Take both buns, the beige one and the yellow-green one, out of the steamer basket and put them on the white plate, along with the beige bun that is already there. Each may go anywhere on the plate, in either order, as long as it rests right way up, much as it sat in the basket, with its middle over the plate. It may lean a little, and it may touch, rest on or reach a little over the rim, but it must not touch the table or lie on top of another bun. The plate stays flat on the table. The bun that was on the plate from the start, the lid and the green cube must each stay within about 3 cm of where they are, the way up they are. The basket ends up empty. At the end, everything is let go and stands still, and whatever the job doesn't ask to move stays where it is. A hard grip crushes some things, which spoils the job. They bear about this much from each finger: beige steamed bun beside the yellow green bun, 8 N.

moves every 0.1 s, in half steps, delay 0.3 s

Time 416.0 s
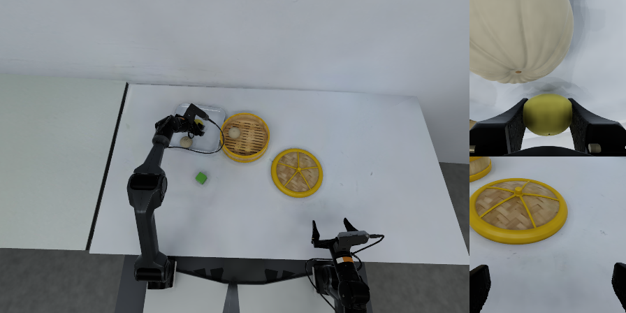C568 R580712277500545589599489505100 L457732384535580549420498560044

L498506500
L498506500
L498504500
hold
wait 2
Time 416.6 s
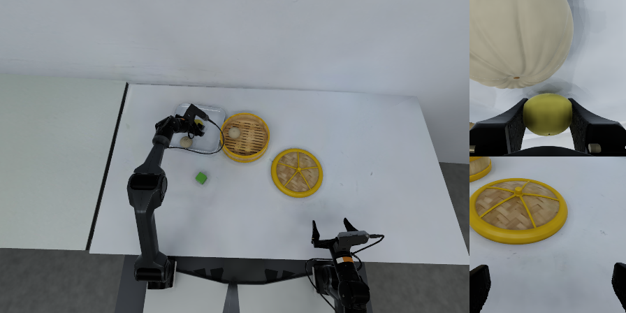C568 R580712277500545589599489505100 L457732384535580549420498560044

L500500500500498500520
L500500500500498500520
L500500500500500500511
hold
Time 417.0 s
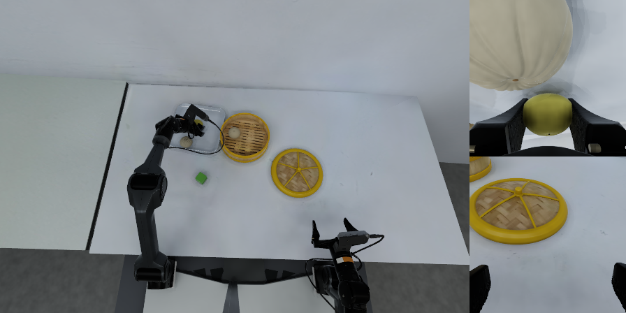C568 R580712277500545589599489505100 L457732384535580550420497560048

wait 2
L502476498
L502454498
L514416495496494498500
L526382493492490500500
L547398484486478501500
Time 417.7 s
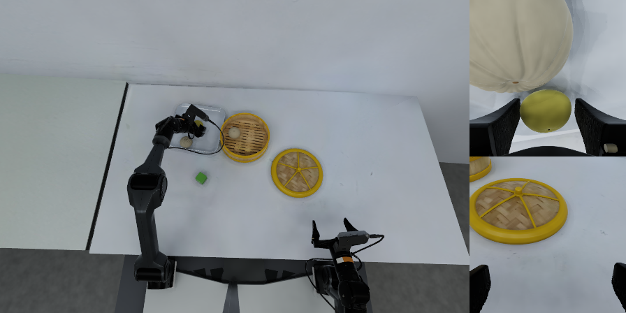C568 R580712277500545589599489505100 L457732384534580549420498560064

L567430475480472503500
L583468466478458503500
L593486464478450505500
L595492464484442505500
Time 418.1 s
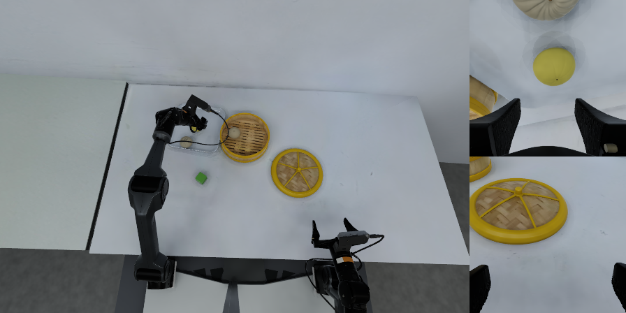C568 R580712277500545589599489505100 L462718384531582548416501554064

L595490466490438504500
L591492468500434504500
L587494470506432504500
L573494475512438501500
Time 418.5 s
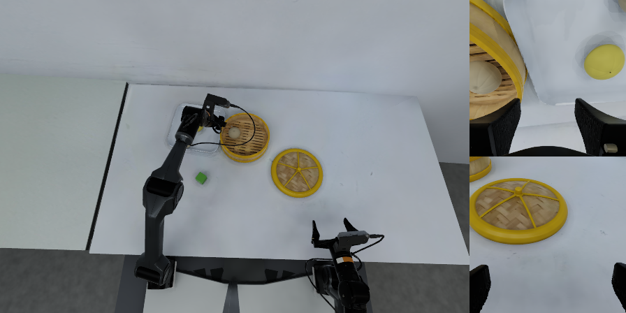C568 R580712277500545589599489505100 L478715378516588545404503530064

L561492479516444499500
L537492486514458499500
L522492493512470499500
L506492498508484502500
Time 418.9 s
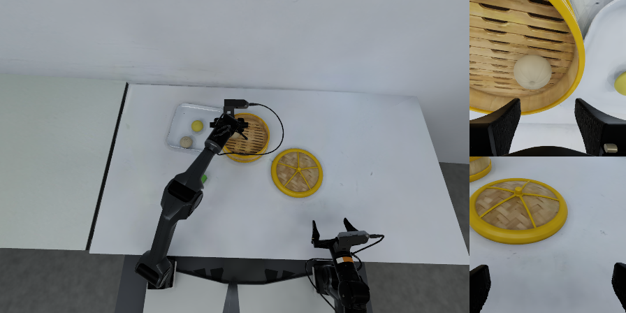C568 R580712277500545589599489505100 L493714373499587550400500496064

L498492502506490502500
L494492504504496502500
L496494502
L496496502
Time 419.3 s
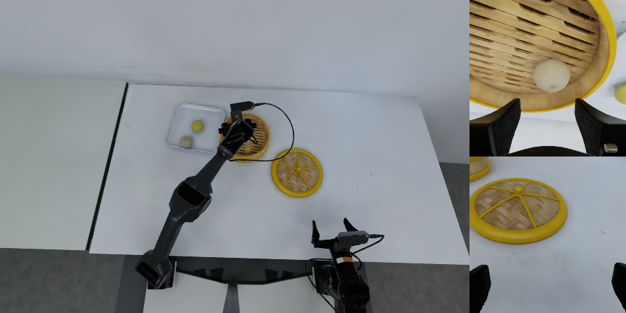C568 R580712277500545589599489505100 L498714371491584554402502481064

L496496502
L498496502
hold
hold
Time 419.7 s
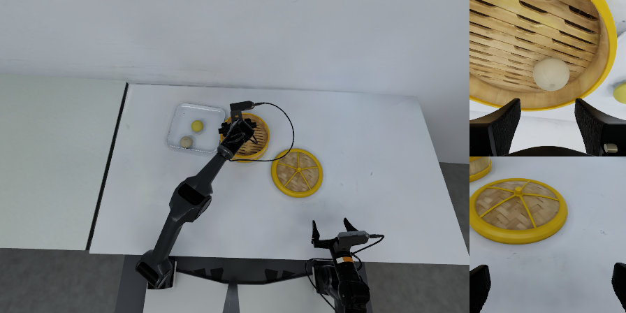C568 R580712277500545589599489505100 L498714371491583555402502480064

hold
hold
L500506498
L498514498498500500500
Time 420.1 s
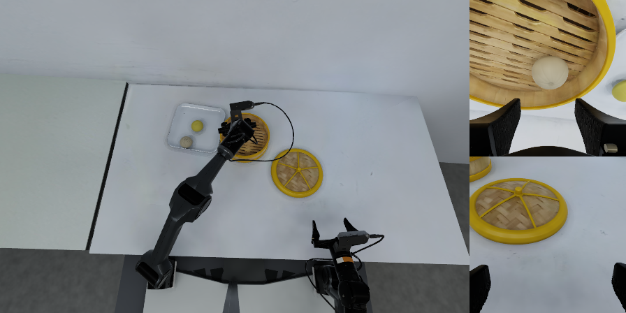C568 R580712277500545589599489505100 L497713371490583555402501480064

L498532498496500502500
L496546498496500502500
L496554498
L496560498496500502500
L496548500
L496538502498500500500
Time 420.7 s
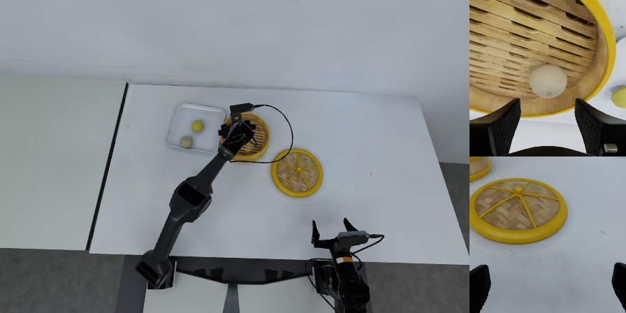C568 R580712277500545589599489505100 L497718370488584553402499480064

L496528504498500500495
L496522504498500500495
L494516502498500500495
L494508504500500500495
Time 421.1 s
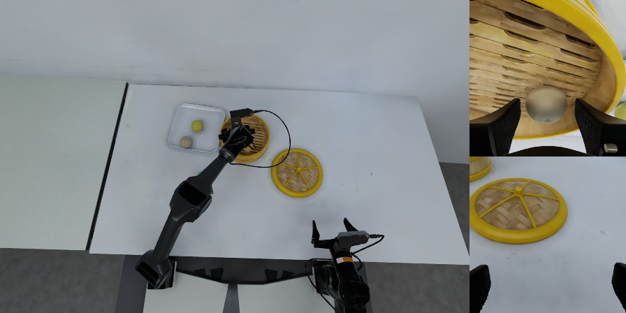C568 R580712277500545589599489505100 L497725369488585552402498480063

L494506504500500500495
L494506504500500500495
L494506504500500500495
L496506502500500500495
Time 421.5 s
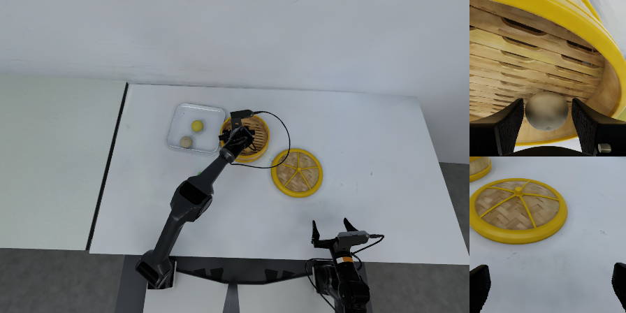C568 R580712277500545589599489505100 L497726369487585551402498480055

L496504502498500500495
L498504500498500500495
L498502500500500500495
L500500500500500500495
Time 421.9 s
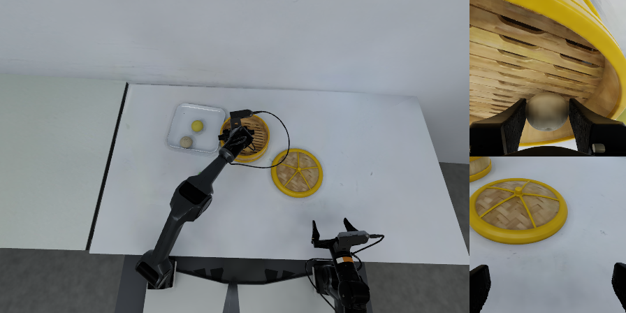C568 R580712277500545589599489505100 L496727370487585551402498480048

L500502500500500500495
L500500498500500500495
L500488500500500500509
L500478500
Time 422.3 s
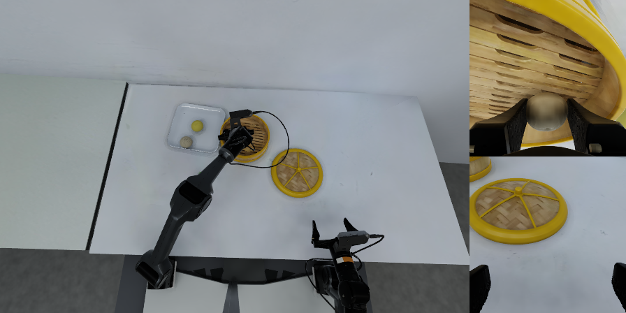C568 R580712277500545589599489505100 L496727370487585551402498480045

L500446500504500498500
L502418500506500496500
L502406498508500494500
L502402498508500494500
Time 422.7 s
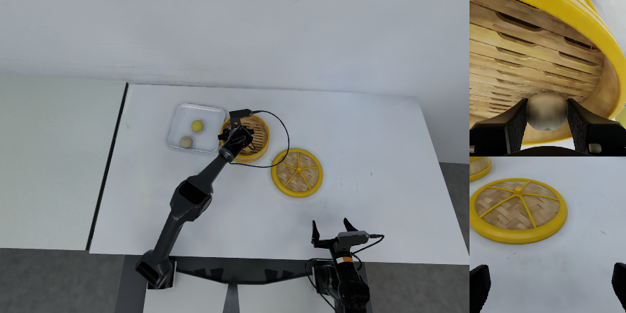C568 R580712277500545589599489505100 L496726370487585551402498479045

L504428498506500496500
L504458496
L504478494
L506486494
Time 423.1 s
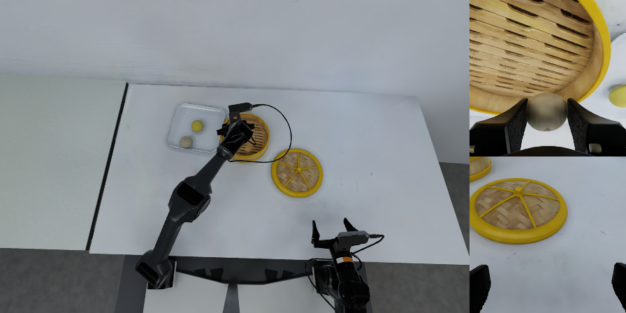C568 R580712277500545589599489505100 L496715371488583554402500479045

L506486496
L506486496
L506486496
L506488498
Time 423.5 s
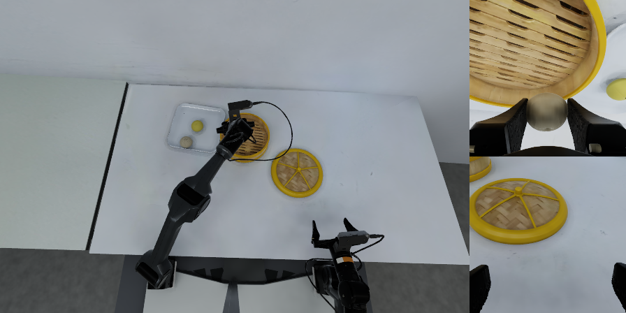C568 R580712277500545589599489505100 L495713371488583554402500479045

L504492498
L502496500
hold
hold
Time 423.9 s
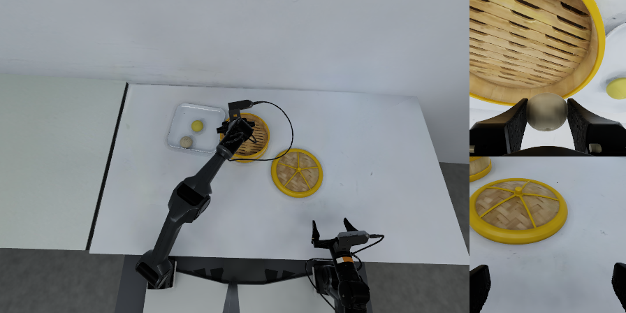C568 R580712277500545589599489505100 L496711371489583554402501479045

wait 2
L498500500500502500500
L492502498494512502500
L484502497490520504500
L472504495484534507500
L460506496482544507500
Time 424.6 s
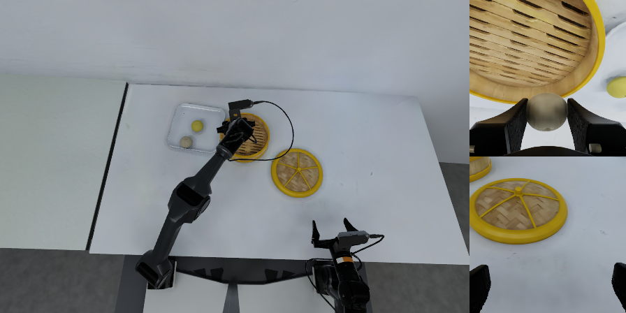C568 R580712277500545589599489505100 L496711370489583554402501480045

L450508494480554505500
L448510494482558503500
L448510492486562501500
L450510492488562499500
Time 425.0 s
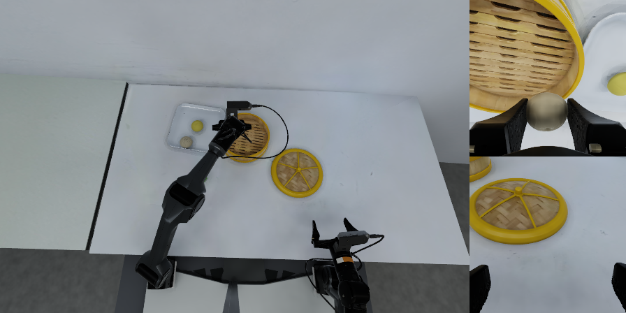C568 R580712277500545589599489505100 L492711369497588548400497499045

L452508492494562496500
L454508490498560492500
L452508490504558490500
L452510492508556490500
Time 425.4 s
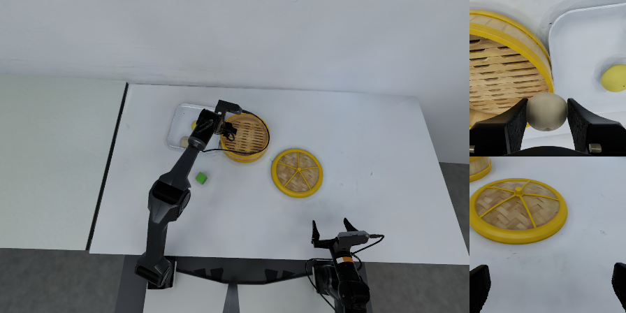C568 R580712277500545589599489505100 L483712367511592537405499532045

L454520494511552487500
L454530494515550487500
L462548496515540487500
L468560497516530489500
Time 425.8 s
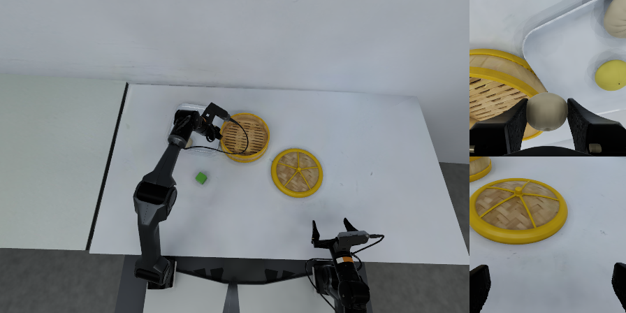C568 R580712277500545589599489505100 L475714365528591530421504561045

L480562499512518491500
L486562501508510494500
L492554502504504496500
L496552502
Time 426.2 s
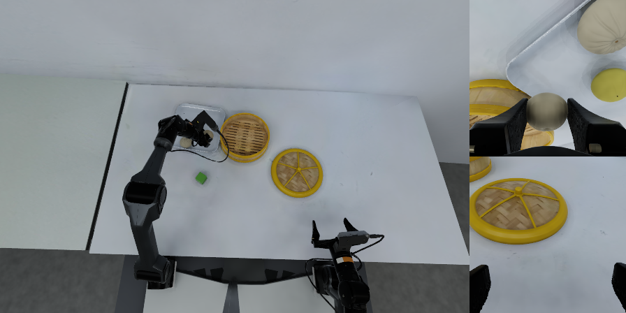C568 R580712277500545589599489505100 L468721364541587529437504578045

L496542500
L496534500
L496524500
L496518500
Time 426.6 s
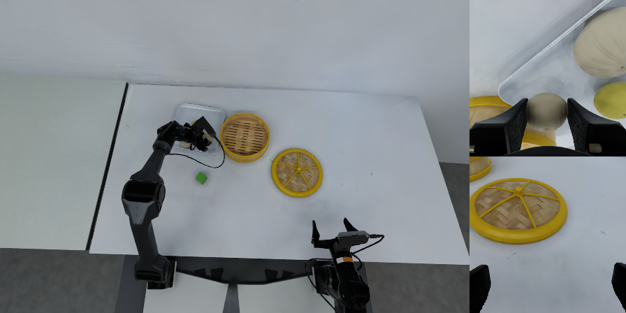C568 R580712277500545589599489505100 L468728364544585530441502581045

L496516498
L496516498
L496516498
L496514498
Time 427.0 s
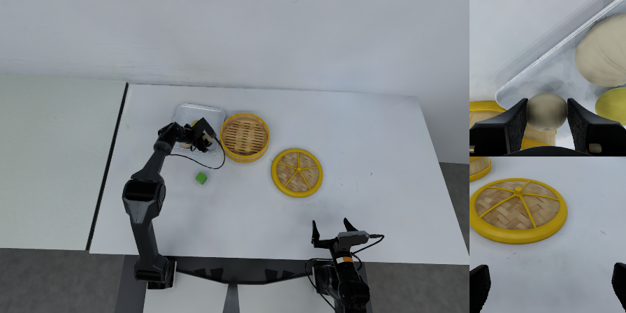C568 R580712277500545589599489505100 L468730364544585530441502580045

L496508500
L498504500
hold
hold
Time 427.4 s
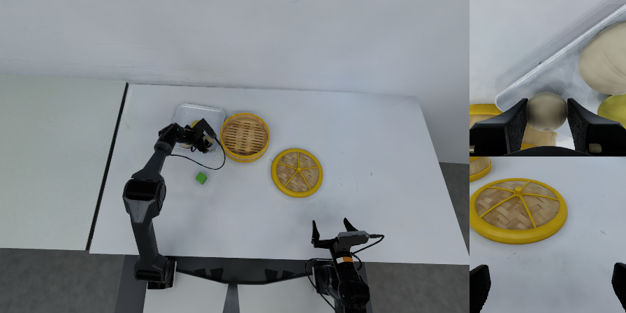C568 R580712277500545589599489505100 L468731364544585530440503580045

hold
L500500500500500502517
L500500500500498502517
L500500500500498502509
hold
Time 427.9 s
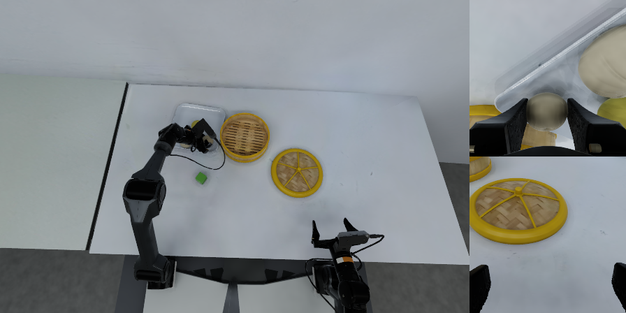C568 R580712277500545589599489505100 L468732364544585529440503580048

hold
hold
L500482498
L500464500
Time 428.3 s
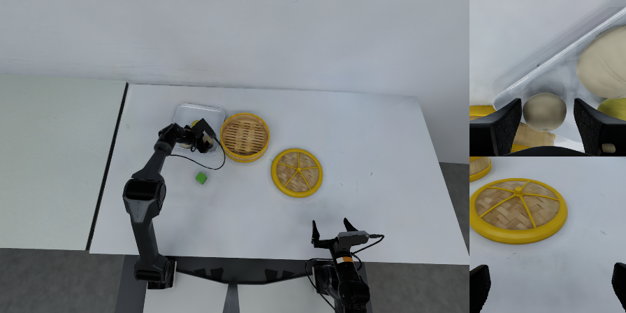C568 R580712277500545589599489505100 L467732364543585530439503579061

L494424498
L488386497
L458376490
L429384485
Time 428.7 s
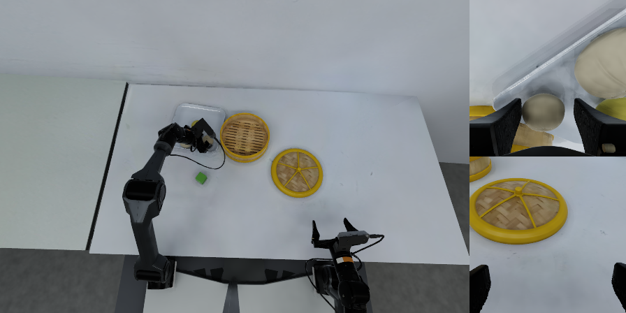C568 R580712277500545589599489505100 L467730364542586530438503579061

L425420483
L437446485
L466470490
L490480494502506500500
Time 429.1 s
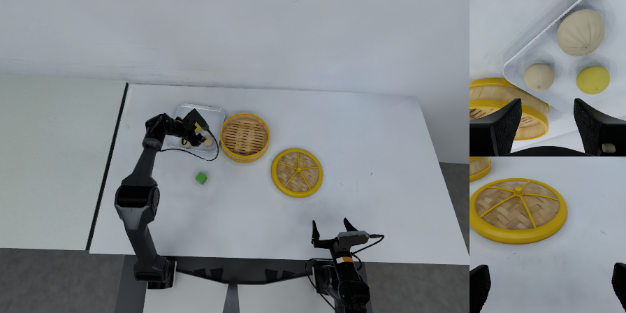C568 R580712277500545589599489505100 L460713363543585530438503578061

L500484498502506500500
L502486500
L502486500
L502490498
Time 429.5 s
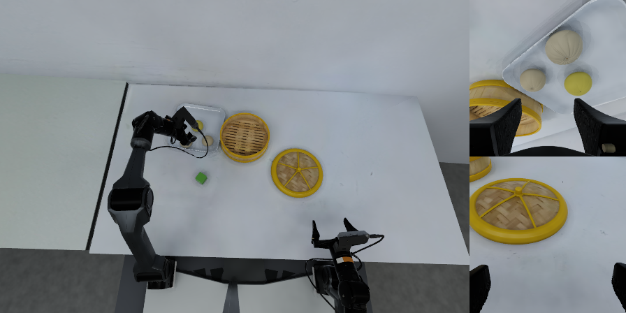C568 R580712277500545589599489505100 L453710362542585530437504578061

L502492500
L502492500
L502494500
L500496500
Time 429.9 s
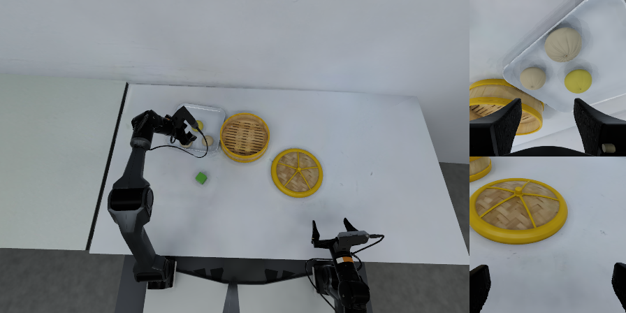C568 R580712277500545589599489505100 L454709362543585530439503579061

hold
hold
hold
hold
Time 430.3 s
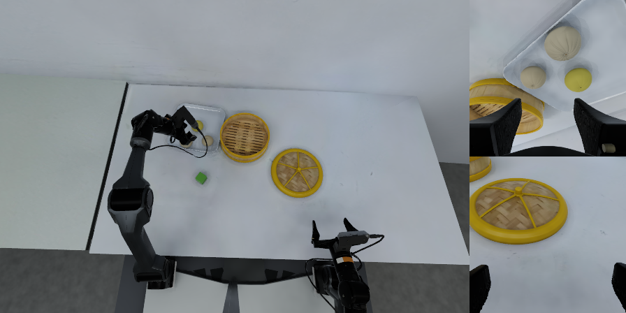C568 R580712277500545589599489505100 L454708362543585530439503579061

hold
hold
hold
hold
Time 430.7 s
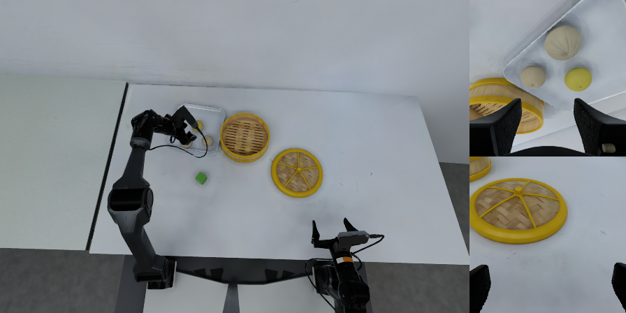C568 R580712277500545589599489505100 L454708362543585530439503579061

hold
hold
hold
hold
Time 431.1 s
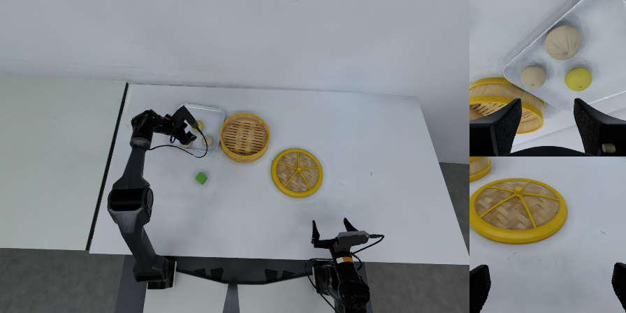C568 R580712277500545589599489505100 L454708362543585530439503579061

hold
hold
hold
hold
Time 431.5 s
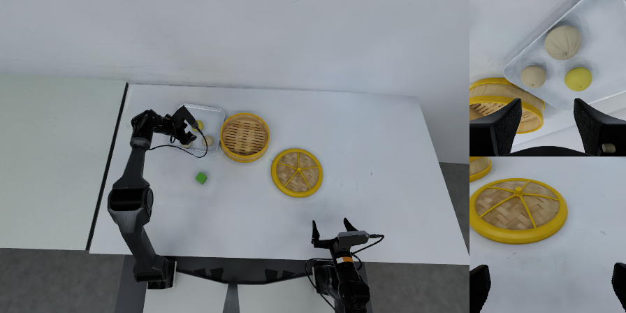C568 R580712277500545589599489505100 L454708362543585530439503579061

done
